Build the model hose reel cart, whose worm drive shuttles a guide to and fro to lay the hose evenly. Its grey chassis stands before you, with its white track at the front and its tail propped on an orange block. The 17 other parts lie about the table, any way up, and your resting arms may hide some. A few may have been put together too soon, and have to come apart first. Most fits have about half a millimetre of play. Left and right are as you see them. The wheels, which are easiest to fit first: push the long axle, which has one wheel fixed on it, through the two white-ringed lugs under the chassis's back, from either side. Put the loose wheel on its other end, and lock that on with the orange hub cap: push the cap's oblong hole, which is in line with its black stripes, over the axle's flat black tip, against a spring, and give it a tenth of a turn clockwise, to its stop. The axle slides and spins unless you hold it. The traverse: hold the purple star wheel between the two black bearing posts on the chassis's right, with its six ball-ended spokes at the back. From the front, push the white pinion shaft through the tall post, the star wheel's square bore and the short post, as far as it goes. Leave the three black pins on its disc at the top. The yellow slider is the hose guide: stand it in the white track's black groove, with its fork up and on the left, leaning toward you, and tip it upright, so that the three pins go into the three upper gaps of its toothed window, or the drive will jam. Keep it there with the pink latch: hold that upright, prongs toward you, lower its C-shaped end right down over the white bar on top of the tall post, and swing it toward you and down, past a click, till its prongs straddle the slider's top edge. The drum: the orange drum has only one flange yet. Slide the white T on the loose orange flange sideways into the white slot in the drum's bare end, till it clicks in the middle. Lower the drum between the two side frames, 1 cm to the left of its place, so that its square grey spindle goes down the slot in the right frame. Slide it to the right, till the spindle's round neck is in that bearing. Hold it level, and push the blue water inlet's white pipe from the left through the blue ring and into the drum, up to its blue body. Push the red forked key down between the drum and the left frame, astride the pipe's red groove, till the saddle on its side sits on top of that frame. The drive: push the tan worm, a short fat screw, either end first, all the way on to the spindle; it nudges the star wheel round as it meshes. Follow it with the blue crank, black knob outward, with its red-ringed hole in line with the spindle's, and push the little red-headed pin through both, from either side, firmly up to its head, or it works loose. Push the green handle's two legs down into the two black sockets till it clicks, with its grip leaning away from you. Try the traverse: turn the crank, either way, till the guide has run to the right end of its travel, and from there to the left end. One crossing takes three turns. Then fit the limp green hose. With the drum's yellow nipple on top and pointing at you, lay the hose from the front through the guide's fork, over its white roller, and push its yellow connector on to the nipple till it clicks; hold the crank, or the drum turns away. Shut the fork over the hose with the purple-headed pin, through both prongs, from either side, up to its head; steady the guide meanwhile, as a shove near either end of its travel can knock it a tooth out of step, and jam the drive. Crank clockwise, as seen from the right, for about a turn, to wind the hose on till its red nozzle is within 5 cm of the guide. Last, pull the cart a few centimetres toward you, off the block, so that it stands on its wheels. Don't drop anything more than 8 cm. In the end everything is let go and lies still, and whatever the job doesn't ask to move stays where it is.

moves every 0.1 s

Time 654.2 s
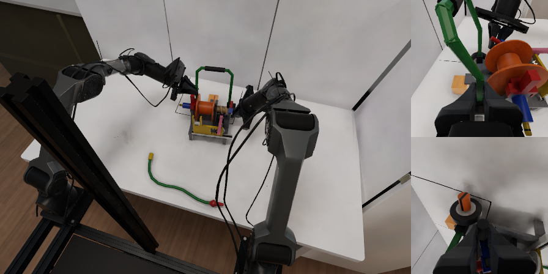C555 R529678405462586535486532406015 L492665421587547486484502401010

R499503500 L497503503
R500501500 L498503503
R501501499502502500490 L498503503
L497503503
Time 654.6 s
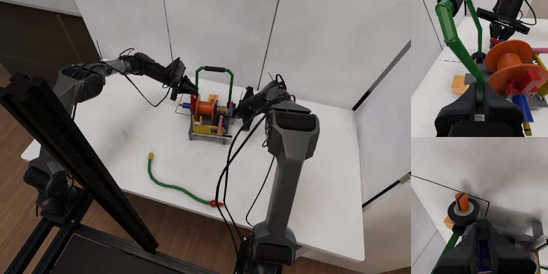C555 R529679404462585536485533407015 L492665421587547486484502401010

L497503503
R500499502 L498503503
R500499502 L498503503
R500499502 L497503503
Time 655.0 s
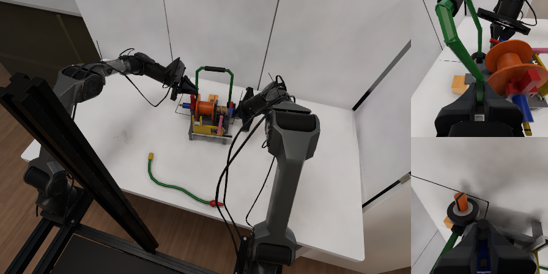C555 R529679403462585537485534407015 L492665421587547486484502401010

R501500502 L497503503
R501499502 L497503503
L498503503
L498503503
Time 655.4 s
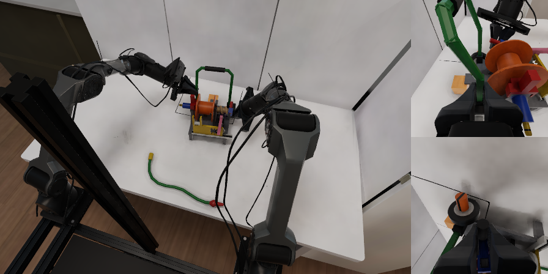C555 R529679404462585537484534407015 L492665421587547486484502401010

L498503503
R499501498 L497503503
R499502495 L498503503
R498502493500499500490 L497503503
R497502492 L498503503
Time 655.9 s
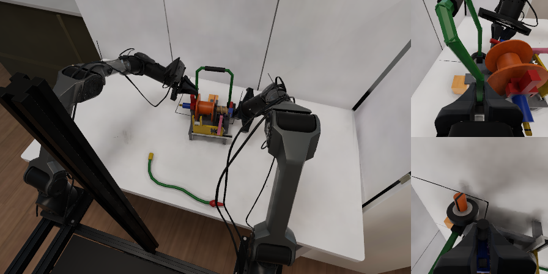C555 R529679403463585538484534408015 L492665421587547486484502401010

R496503490 L498503503
R496503489499498501490 L497503503
R496503490 L497503503
R496501489 L498503503
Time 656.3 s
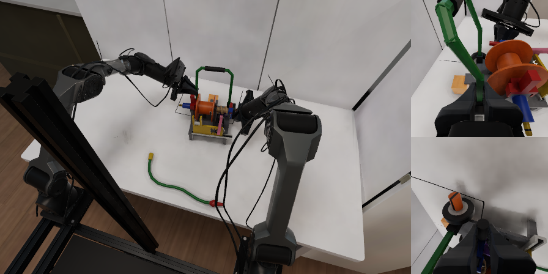C555 R529679400463584538484535408015 L492665421587547486484502401010

R495500488 L498503503
R495499488 L497503503
R496499489 L497503503
R496497489 L498503503
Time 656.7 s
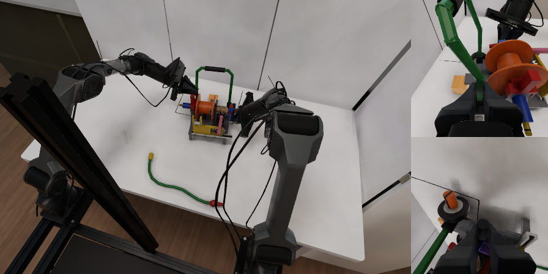C555 R528679398463585538484534408015 L492665421587547486484502401010

R496496489 L498503503
R496495489 L497503504
R496495490 L498503503
R496494491 L498503503
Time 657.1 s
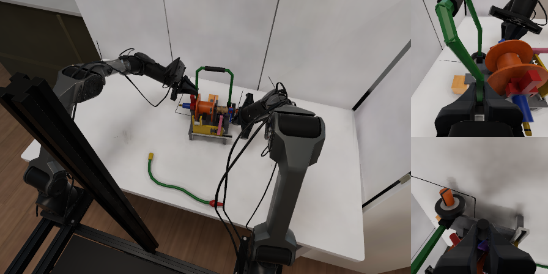C555 R528678395463585538484534407015 L492665421587547486484502401010

R496493491 L497503503
R497491492 L497503503
R497491492 L498503503
R497490493 L498503503
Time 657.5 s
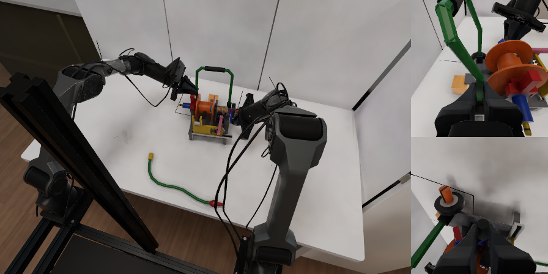C555 R528676393463585538484535408015 L492665421587547486484502401010

R497488494 L498503503
R497488495 L497503503
R497487495 L497503503
R497489496 L497503503
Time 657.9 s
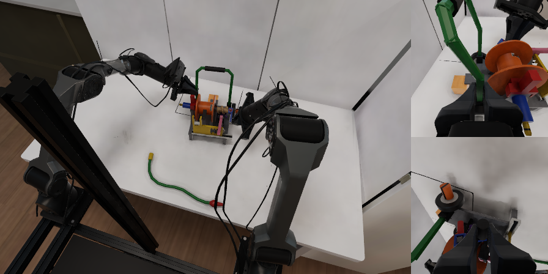C555 R528674392463585538485535407015 L492665421587547486484502401010

R497488497 L498503503
R497487498 L497503503
R497486498 L497503503
R497485499501499500490 L498503503
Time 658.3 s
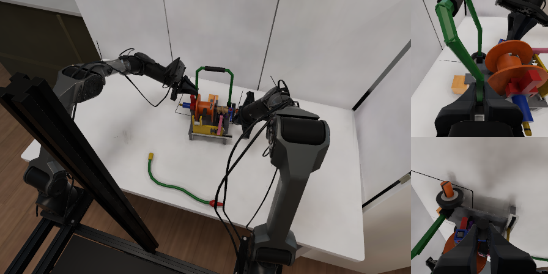C555 R527672392463585538484534407015 L492665421587547486484502401010

R498486500 L498503503
R498486502 L497503503
R498485503 L497503503
R498484504 L498503503
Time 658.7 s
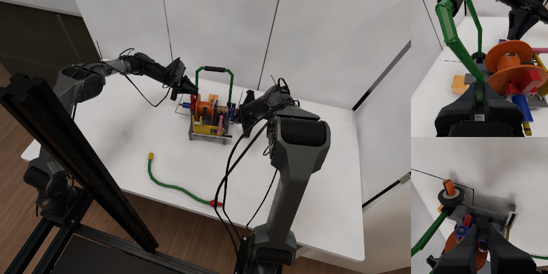C555 R528670391463585537485534407015 L492665421587547486484502401010

R499482504 L498503504
R498484504 L497503503
R499484506 L497503503
R499484507 L497503503
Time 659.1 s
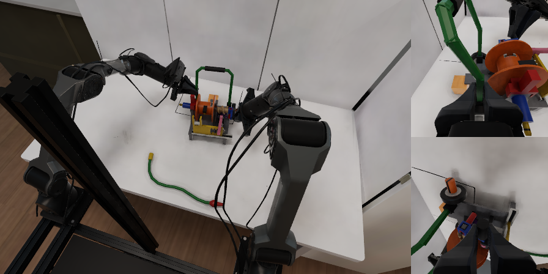C555 R528668392463586536485533407015 L492665421587547486484502401010

R499483509 L498503503
R499484509 L498503503
R500485510 L497503503
R500486511 L497503503
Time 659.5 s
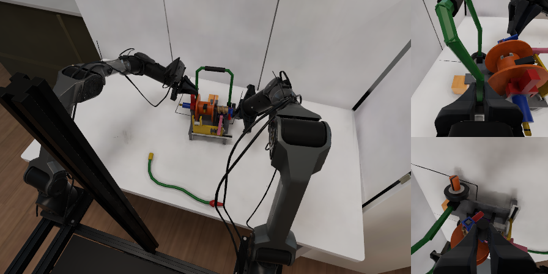C555 R528665393463586536486533407015 L492665421587547486484502401010

R500487512502501501490 L497503504
R501488513 L498503503
R501491512 L498503503
R501494512 L497503503
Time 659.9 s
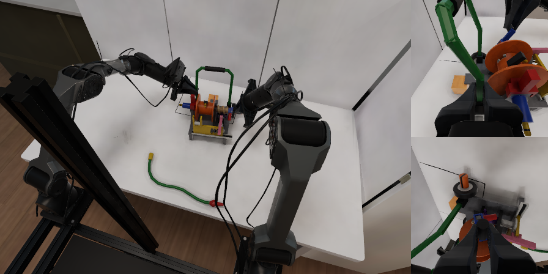C555 R528662396463585538485535408015 L492665421587547486484502401010

R501496511 L497503503
R501497509 L498503503
R500499508 L498503503
R500500508 L497503503
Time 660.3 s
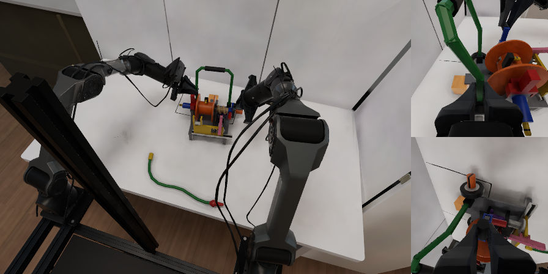C555 R529661400464584540485537408015 L492665421587547486484502401010

R500500508 L497502504
R501501508 L498503503
R501502507 L498503503
R501502507 L497503504
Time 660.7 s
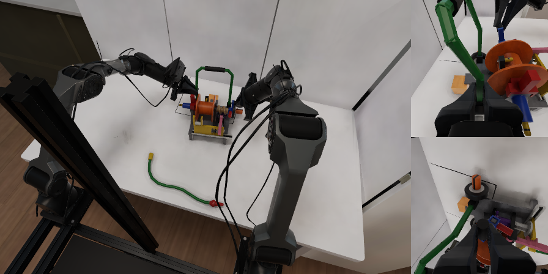C555 R529661403464584540485537408015 L492665421587547486484502401010

R500503507 L497503503
R500503506 L498503503
R501504506 L498503503
R500505506 L497503503
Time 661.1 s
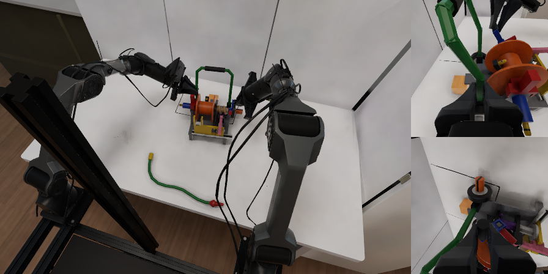C555 R530663405464584540485537408015 L492665421587547486484502401010

R500505505 L497503504
R500505505 L498503503
R500506505 L498503503
R500507504 L497503503
